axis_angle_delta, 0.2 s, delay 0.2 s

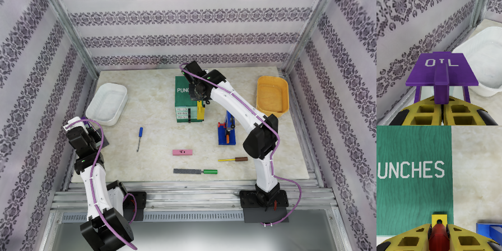R 411 -39 217, 52 2 -86, 0 -100 -2, 14. L 253 462 185, 74 52 -43, 57 -82 -1, 0. Camera -162 3 957, 49 1 -87, -1 -100 -2

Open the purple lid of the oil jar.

right position: 0.0 -0.1 0.4; rotation: 0.07 -1.00 -0.02 0.6; gripper: 0.0
left position: 2.7 1.8 3.3; rotation: -0.60 0.80 -0.02 17.0
